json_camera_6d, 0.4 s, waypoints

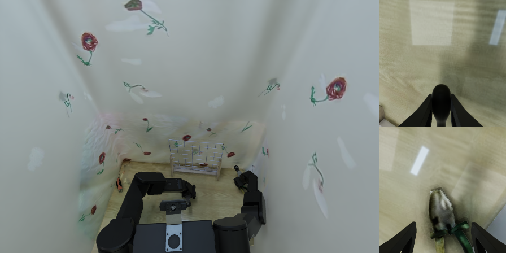R 373 420 1356, -7 52 85, 90 -33 28, 59. L 28 496 1293, 42 61 67, -91 31 29, 19. Camera 1347, -1 -66 -75
{"right": {"position": [0.373, 0.420, 1.356], "rotation": [-0.427, -0.789, 0.442, 0.901, -0.332, 0.278], "gripper": 0.059}, "left": {"position": [0.028, 0.496, 1.293], "rotation": [0.023, 0.728, -0.685, -0.906, 0.306, 0.293], "gripper": 0.019}}

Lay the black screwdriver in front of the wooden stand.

{"right": {"position": [0.373, 0.421, 1.356], "rotation": [-0.426, -0.789, 0.443, 0.902, -0.331, 0.278], "gripper": 0.059}, "left": {"position": [0.031, 0.508, 1.304], "rotation": [0.041, 0.723, -0.690, -0.903, 0.322, 0.284], "gripper": 0.000}}
